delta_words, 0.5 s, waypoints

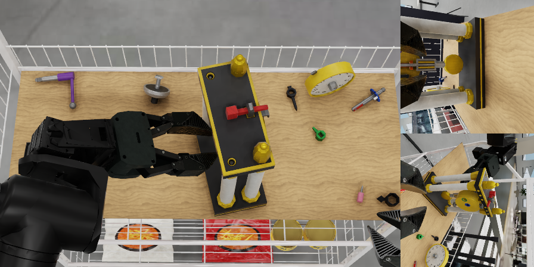R 242 839 185, -71 35 61, 65 -1 76, 20. L 15 895 322, 84 51 20, -22 -2 97, 29. Camera 1025, 0 94 35, 100 0 0

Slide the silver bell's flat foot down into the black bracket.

R right 0 close 1 L left 8 up 3 near 2 tipaway 2 tipleft 3 open 1
